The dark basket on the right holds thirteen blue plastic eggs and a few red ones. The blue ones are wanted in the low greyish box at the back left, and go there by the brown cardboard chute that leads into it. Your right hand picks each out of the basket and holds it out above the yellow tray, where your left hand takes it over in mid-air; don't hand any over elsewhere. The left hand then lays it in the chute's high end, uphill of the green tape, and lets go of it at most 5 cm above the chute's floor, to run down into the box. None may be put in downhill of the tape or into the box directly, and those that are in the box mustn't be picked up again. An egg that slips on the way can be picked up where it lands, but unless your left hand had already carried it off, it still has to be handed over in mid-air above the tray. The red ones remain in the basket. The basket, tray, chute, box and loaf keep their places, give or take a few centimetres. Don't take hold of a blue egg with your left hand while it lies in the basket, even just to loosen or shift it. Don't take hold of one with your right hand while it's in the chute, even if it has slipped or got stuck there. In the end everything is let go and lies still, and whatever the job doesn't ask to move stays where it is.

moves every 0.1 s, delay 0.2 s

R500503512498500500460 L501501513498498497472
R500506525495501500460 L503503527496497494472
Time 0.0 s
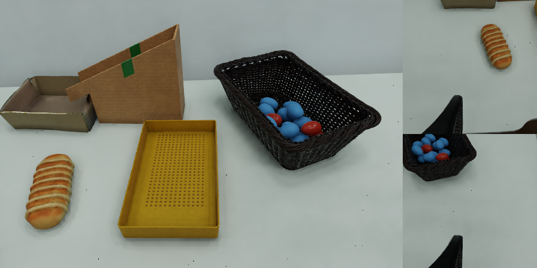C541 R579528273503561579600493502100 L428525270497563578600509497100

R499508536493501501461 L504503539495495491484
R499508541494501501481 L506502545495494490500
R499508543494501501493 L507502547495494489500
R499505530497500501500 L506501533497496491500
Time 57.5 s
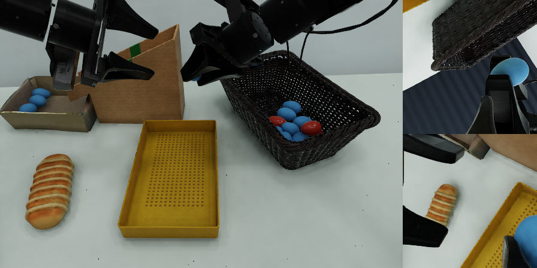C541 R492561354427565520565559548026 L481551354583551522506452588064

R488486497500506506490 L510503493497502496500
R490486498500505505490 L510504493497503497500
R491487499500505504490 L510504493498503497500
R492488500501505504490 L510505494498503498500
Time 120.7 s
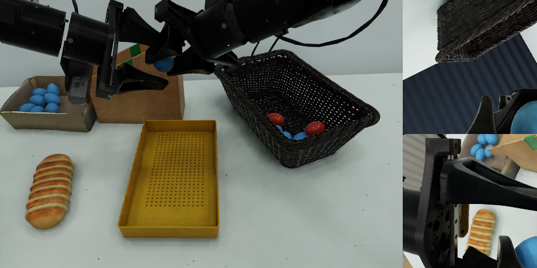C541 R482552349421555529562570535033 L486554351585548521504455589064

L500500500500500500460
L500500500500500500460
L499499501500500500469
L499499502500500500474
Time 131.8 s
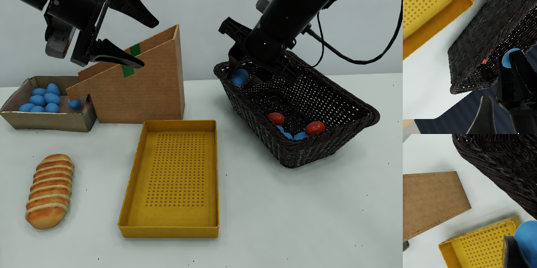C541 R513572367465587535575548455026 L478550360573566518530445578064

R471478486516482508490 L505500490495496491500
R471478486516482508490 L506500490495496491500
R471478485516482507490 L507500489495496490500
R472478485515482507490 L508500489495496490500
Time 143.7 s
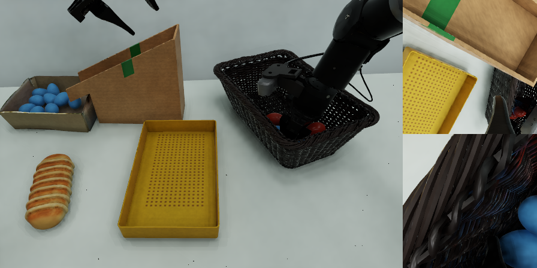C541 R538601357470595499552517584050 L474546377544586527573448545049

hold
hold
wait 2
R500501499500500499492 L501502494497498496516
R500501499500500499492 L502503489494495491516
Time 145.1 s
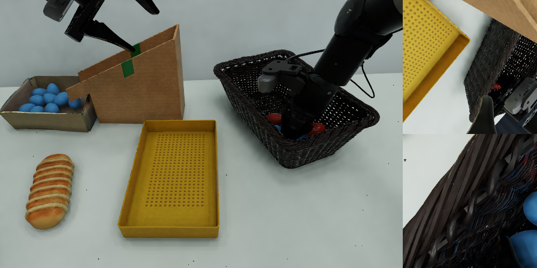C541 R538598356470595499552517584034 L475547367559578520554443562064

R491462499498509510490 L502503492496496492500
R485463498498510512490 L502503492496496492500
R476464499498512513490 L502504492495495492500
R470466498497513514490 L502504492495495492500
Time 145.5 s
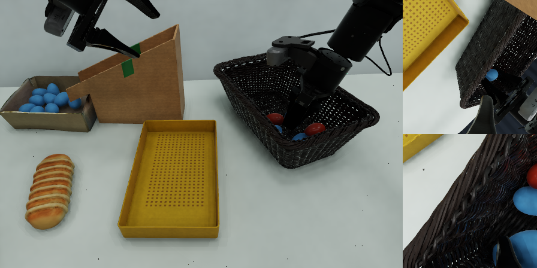C541 R539587356466594500555520581034 L477548363566573518544443569064

R469470498497512513490 L502504492495495492500
R464472498498512514490 L502504492495495492500
R461473498498512514490 L503504491495495492500
R463474499499512514490 L503504491495495492500
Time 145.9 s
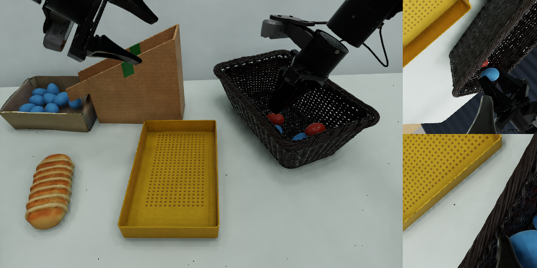C541 R529577355452588502562532571034 L478549360572567518533444576064

R462474501500513514490 L503504491495495492500
R461474501500514514490 L503505492495495491500
R463476501500513513490 L503505492495496492500
R462475501499513514490 L504505492495496492500
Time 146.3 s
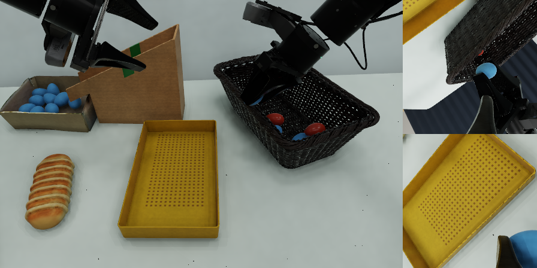C541 R518572353442581505565542563034 L479549357577562518525446581064

R461474500499513514490 L505505491494496491500
R464475501499512514490 L506505490494496491500
R463474500499513514490 L508505491494496491500
R464473500500513514490 L509505491495497491500
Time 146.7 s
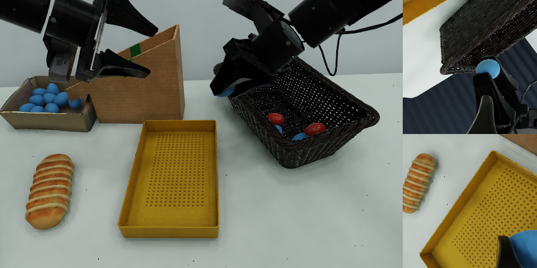C541 R504566351432572513567553552034 L480551354581555520513450586064

R466474500500512513490 L509505492495498492500
R476479502501508509490 L508505493496499494500
R481480502502506507490 L508506494497501497500
R484481501502505506490 L508507494498502498500
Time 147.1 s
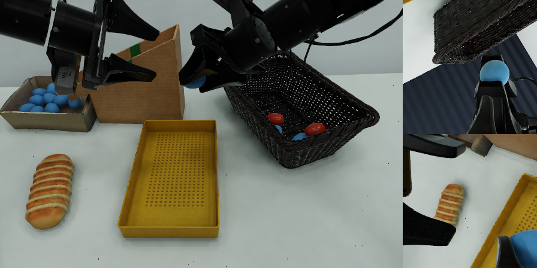C541 R493561350426564520566563542034 L481551353584549522505453588064

R486481502502505506490 L509508494
R487482502502504505490 L508508495
R488484502502503505490 L508508495
R490485502502502504490 L507508495
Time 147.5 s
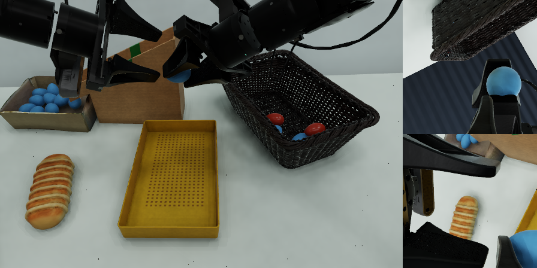C541 R487558349424560525565567537034 L483551352585548522503454589064

R491486502502502504490 L506508495
R492486502502502503490 L506508495
R492486502502503503490 L506509496
R493486502502502503490 L505509496
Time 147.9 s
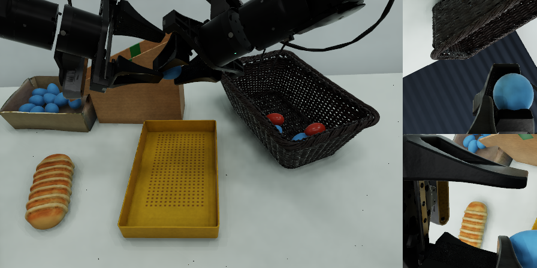C541 R484556349422557527563569535034 L484552352586547522503454589064

R496488502502501503490 L504508496
R498489503 L503508496
R499490503 L503507496
R499490503 L503507496
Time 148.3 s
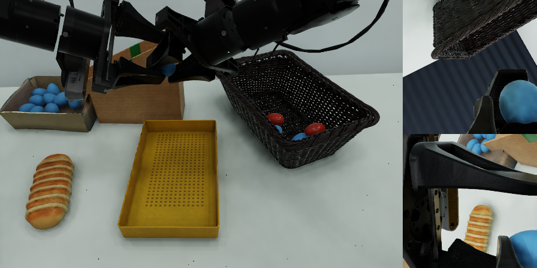C541 R482555349422556528563570533034 L485552352586547521503454589064

R499490503 L503506497
R499490502 L502504498
R499491502 L501502499
R499493502
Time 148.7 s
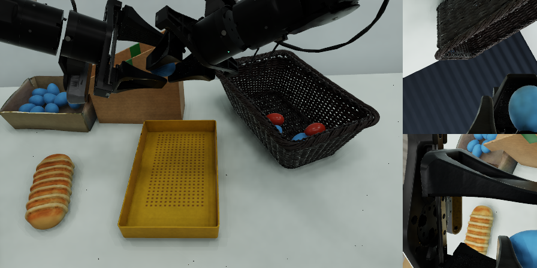C541 R482555349422556528563571533034 L485553351586547520504455589064

R499496501
R499498500
R499498500
R499498500
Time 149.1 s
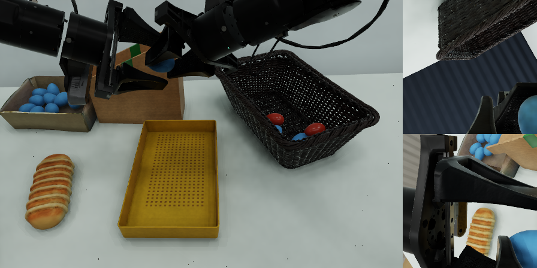C541 R482553349422555529562570534034 L485554351586547520504455589064

R499498500
hold
hold
hold
hold
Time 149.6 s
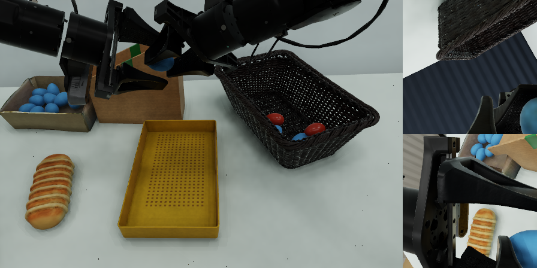C541 R481553349421554529562571535034 L485554351586547520504455589064

hold
L500500500500500500460
L500500500500500500460
L500500500500500500460
L500500500500500500469
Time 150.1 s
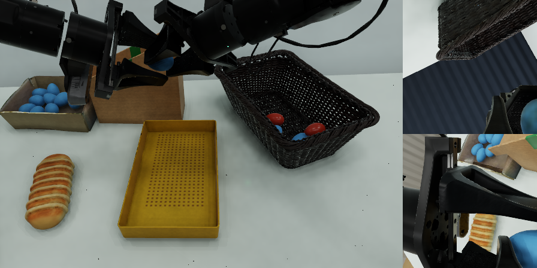C541 R481552349421554529562571535034 L485554351586547520504455589051

L500500500500500500475
L500500500500500500475
L500500500500500500475
hold
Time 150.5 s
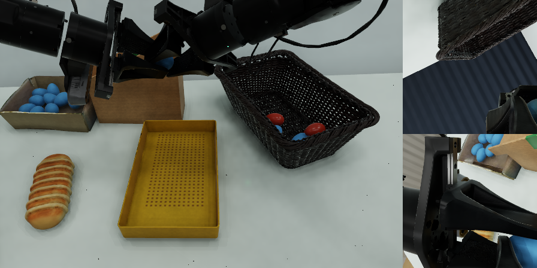C541 R481553349421554529562571535034 L485554351586547520504455589026

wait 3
R501500500500500500514
R502499500500500500510
R505497498500500500505 L497499501501500502490
R509495496 L495497502503501504490
R520495495496504497500 L491494509506504509490
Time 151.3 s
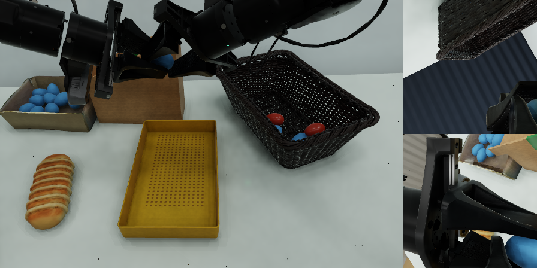C541 R481552349421554529561571535044 L485554351586547520504455589026

R528495493493507496500 L487491516510507514490
R536503497489512493500 L485489524512508517490
R540514502486515491500 L485489526513508517490
R543524507484518489500 L486492528512508517490
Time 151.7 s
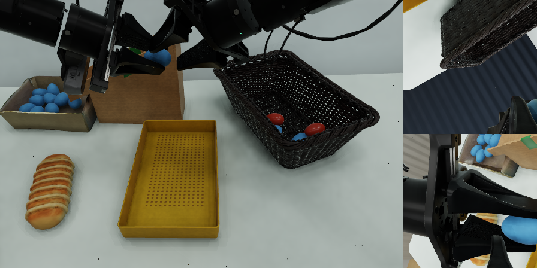C541 R486548347422556530563572530043 L484553354583553518514450586026

R543529509483519489500 L487496528512508518490
R542530509483520488500 L489498528512508518490
R541530510483520489500 L491498526512508518490
R540529511484520489500 L493498526512509518490
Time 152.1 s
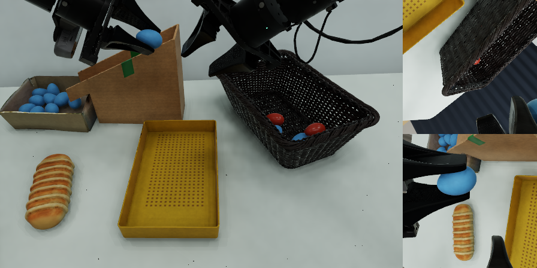C541 R498552348434568531573568506043 L480550363573565519531443576026

R540528514485519489500 L493499527511509518490
R539531514485519489500 L493500527511509518490
R538533512484519489500 L493501526511509518490
R537534510483519489500 L493503526511509518490
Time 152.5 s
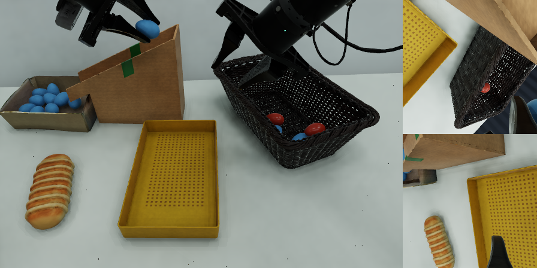C541 R509559351448580530578559478043 L477550373562575522549441564026

R536534509483519489500 L494504526512508518490
R536533509483518490500 L494507526512508518490
R536534509483518490500 L494509526512508518490
R526525506488512493500 L495506517508506513490
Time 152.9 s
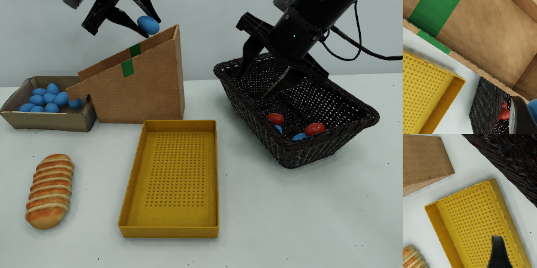C541 R518566354461589525577546456043 L476551381551582525564444552026

R524524504489512493500 L496507514508505512490
R522523504490511493500 L496507512508505511490
R522523505490511493500 L497508513509505511490
R518519503492508495500 L497504512507504508490
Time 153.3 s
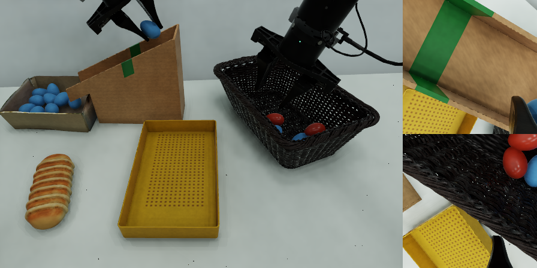C541 R527574356473595515571530437043 L475555387540587529577451540026

R516518502493506495500 L497502511506502506490
R513517502494506496500 L497501510505501504490
R513516502494506496500 L497501507505501503490
R513516501495505496500 L498501508505501503490
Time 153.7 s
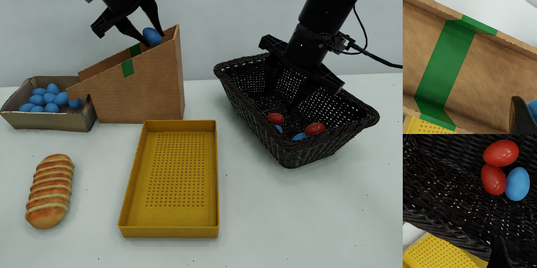C541 R531577357478597510567522429043 L475559389535589531582455535026

R512515501495505496500 L498501508505500503490
R512515501495504496500 L499500507504500503490
R511515501495504496500 L499501507504500502490
R511514501496504497500 L498501506503500502490
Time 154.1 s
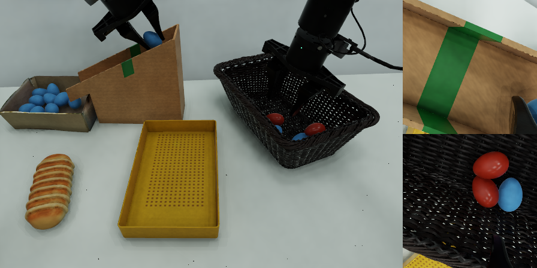C541 R534580359482598507563517424043 L475561390533589532584457533026

R509512500497503498500 L498499506504500502490
R507510500498502498500 L497497506503500502490
R506509499 L498496506503500501490
R505508499 L498495505503500501490
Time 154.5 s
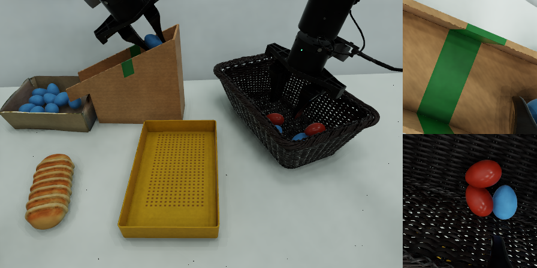C541 R535582359484599504561513422043 L475562390533589532585457532026

R505508499 L497494504503500501490
R505508499 L498494504
R504507499 L498495503
R503505500 L499495502
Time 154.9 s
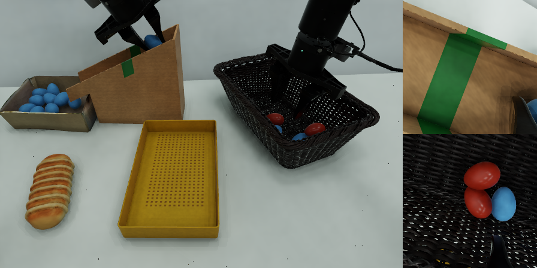C541 R536582359484599504561512421043 L475563390532589533585458532026

R502502500 L499496502
L499498501
hold
hold
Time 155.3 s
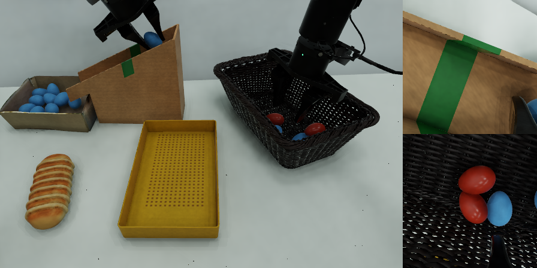C541 R537584359485599503561511421043 L475562391532588535585457531026

hold
R497509502500500500492 L500500500500500500514
R494518504500499500492 L500500500500500500514
R491525505 L498491497499499500512
R489526506 L498481494
R489523507 L497473485496497495500
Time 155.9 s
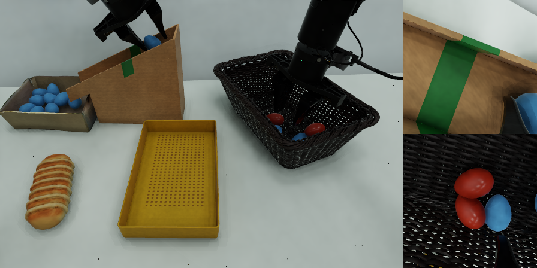C541 R537587358486599501560509421036 L475561391532588535585457531038

R489518506 L497471478493496492500
R491514506 L498475476491495490500
R492508505 L500485483493496492500
R493506505 L500491483493496493500
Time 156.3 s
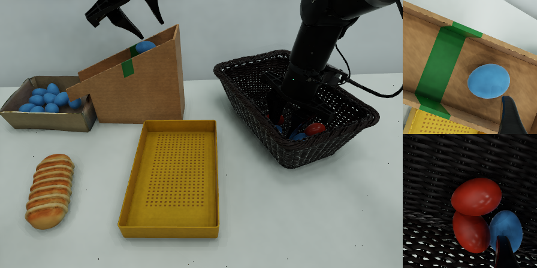C541 R536595359487599500561509421036 L474554389533588535584456532038

R494509503 L501495482494497494500
R494510502 L502495483494497494500
R495511500 L502494487496497494500
R495511498 L501494490497497495500
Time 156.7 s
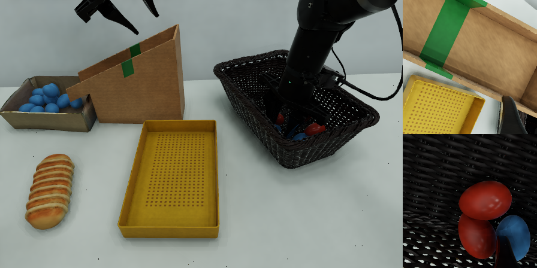C541 R534597361486599503561511421036 L474549382538587530579452539038

R495512497 L501495492497497495500
R495511497 L500495492497497495500
R494506500 L501495492497497495500
R493504502 L501496493497497496500
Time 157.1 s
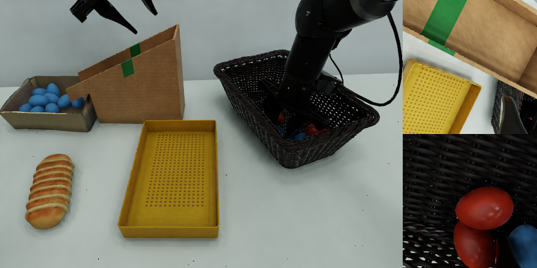C541 R535599360487599502561510421036 L474547379541587529576450541038

R493502502 L501497496498498497500
R494501502 L501499498498498497500
R494500502
R493501502
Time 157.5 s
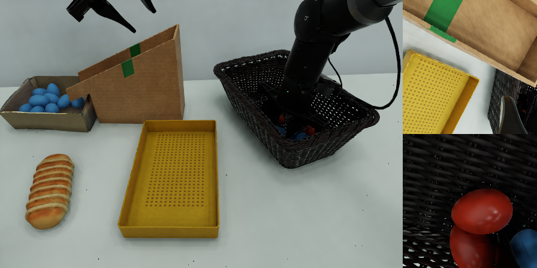C541 R535601360487599501561509421036 L474546377543586528574449543038

R494501502
R494501502
R494501502
R496500501
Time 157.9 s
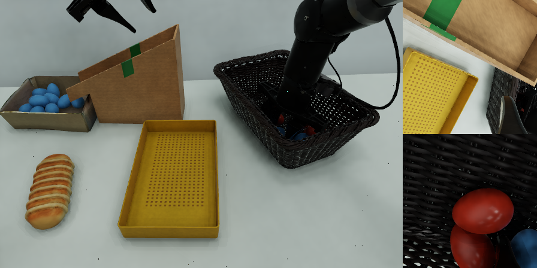C541 R534601360487599502561509421036 L474546376543586528574449544038

R497501500
hold
hold
hold
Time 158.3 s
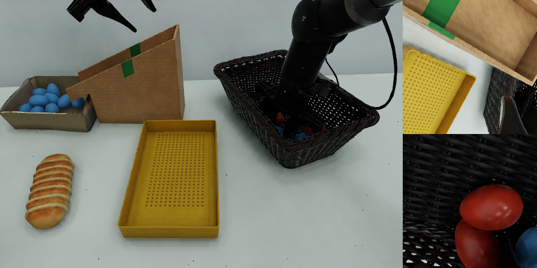C541 R533601361486599503561511422036 L474545376544585528572448545038

hold
R500500499500500500492 L501501495498499497526
R500500499500500500492 L502502491495497494526
R501500499500500500485 L503502488494496491514
R501499500500500500485 L503500489494495490500
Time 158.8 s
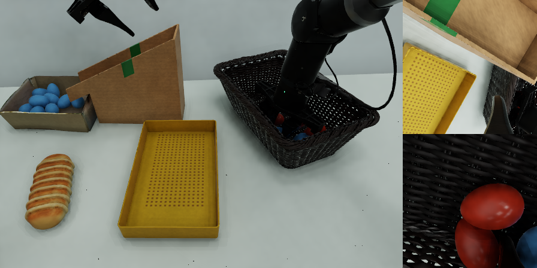C541 R533601360486599503561511421030 L474546375545585526571448547056

R503492499500500500485 L503499489494495490500
R504484499500500500492 L503499489495495490500
R506471498500500500492 L503499488495495490500
R506459499500500500492 L503499488495495490500
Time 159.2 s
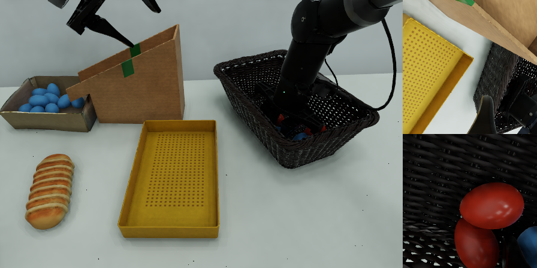C541 R533601360486599503561511421025 L475547371553582522562445556063

R504452499505494503490 L504499489494495490500
R502451499509489505490 L504499489494496490500
R495454498513485507490 L504499489494496490500
R487456500517483508490 L504499488495496489500
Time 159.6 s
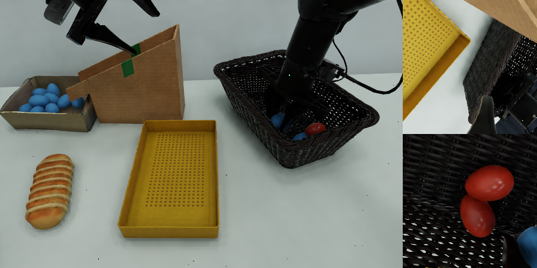C541 R533591359484599504563514424025 L476548367560577520551443565063

R479460500518482509490 L504500488495495489500
R473462499518482509490 L504500488495495489500
R468466498518482509490 L504500489494495490500
R464468496519481509490 L504500489494496490500
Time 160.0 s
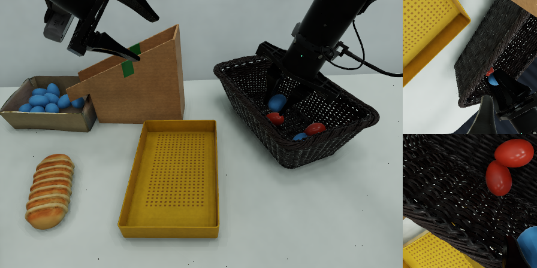C541 R529579358473595515573531439025 L477549362568571518540443572063

R463471496519481509490 L505500488494496490500
R462472496519482509490 L505500488494496490500
R462473496519482509490 L506500487494496489500
R462473495519482509490 L506500488494496489500
